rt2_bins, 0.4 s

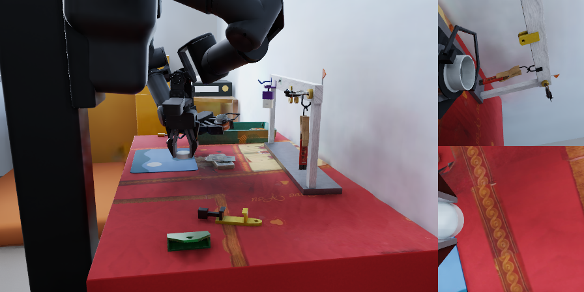R 125 -60 64, 1 1 -100, -97 26 -1, 41. L 262 42 115, 64 -77 -2, -75 -62 -22, 41. Camera 73 -1070 334, 15 96 -24, 99 -15 0

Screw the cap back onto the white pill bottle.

0 148 127 158 141 115 141 255 122 109 125 138 131 102 255
